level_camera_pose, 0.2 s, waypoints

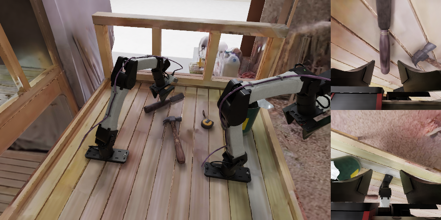R 531 564 596, 46 88 9, 19 0 -98, 86. L -34 714 1013, 22 97 11, 59 -4 -81, 74. Camera 781, 0 62 78, 100 0 0
R633641399546588509519500402086 L491678503522597511559496419074

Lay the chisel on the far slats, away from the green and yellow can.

R633641399546588509519500402087 L489674506521597514559499420074
